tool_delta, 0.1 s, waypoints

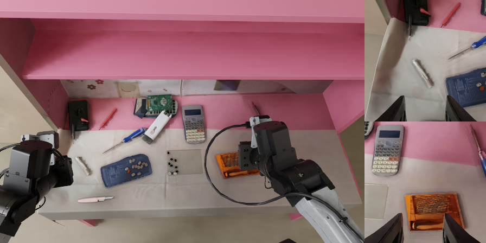R 216 668 297, -9 77 63, 99 2 12, 38. L -286 671 242, -5 77 64, 99 -6 15, 37. Camera 858, 4 87 49, 100 -5 0

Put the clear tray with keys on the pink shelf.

R481469532495512504499 L470516526507512486499
